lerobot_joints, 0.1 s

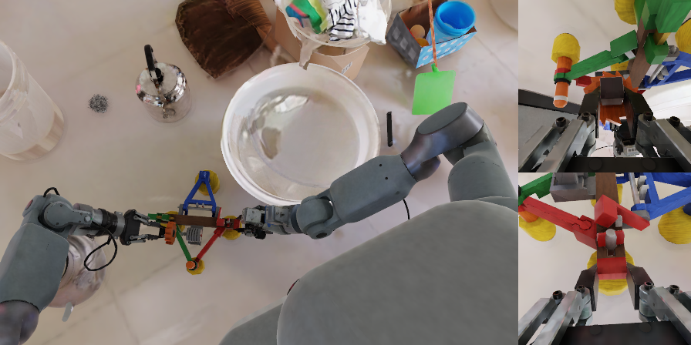R joints -17 54 -84 95 55 -3 22, 316 44 103, 37 60 -71, 86 -51 1, 28. L joints 14 -40 51 -59 161 39 -71, 372 238 169, -32 -61 -72, 85 -52 6, 22. Camera 110 68 1198, 28 -14 -95, -44 -90 0
{"right_j1.pos": -17.0, "right_j2.pos": 54.1, "right_j3.pos": -84.4, "right_j4.pos": 94.9, "right_j5.pos": 54.7, "right_j6.pos": -3.4, "right_j7.pos": 21.8, "right_grip.pos": 28, "left_j1.pos": 13.9, "left_j2.pos": -39.9, "left_j3.pos": 51.3, "left_j4.pos": -58.9, "left_j5.pos": 160.6, "left_j6.pos": 38.8, "left_j7.pos": -71.0, "left_grip.pos": 22}

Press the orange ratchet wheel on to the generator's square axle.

{"right_j1.pos": -17.0, "right_j2.pos": 54.1, "right_j3.pos": -84.4, "right_j4.pos": 94.9, "right_j5.pos": 54.7, "right_j6.pos": -3.4, "right_j7.pos": 21.8, "right_grip.pos": 0, "left_j1.pos": 14.1, "left_j2.pos": -39.6, "left_j3.pos": 51.5, "left_j4.pos": -60.5, "left_j5.pos": 161.1, "left_j6.pos": 37.7, "left_j7.pos": -70.2, "left_grip.pos": 0}
